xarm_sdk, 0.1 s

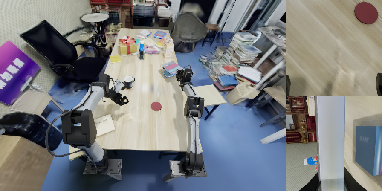R 755 -285 121, 97 15 -20, -19 -7 -98, 18. L 386 170 164, 37 -52 -77, -68 -72 16, 97. Camera -113 34 802, 64 -1 -77, 2 -100 3
right.set_servo_cartesian([754.5, -284.5, 121.0, -101.6, -2.3, -80.9])
right.set_gripper_position(154)
left.set_servo_cartesian([386.3, 170.1, 164.4, 168.4, -38.2, -36.1])
left.set_gripper_position(844)

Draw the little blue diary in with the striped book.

right.set_servo_cartesian([758.4, -283.1, 93.2, -105.1, -3.6, -80.7])
right.set_gripper_position(0)
left.set_gripper_position(848)
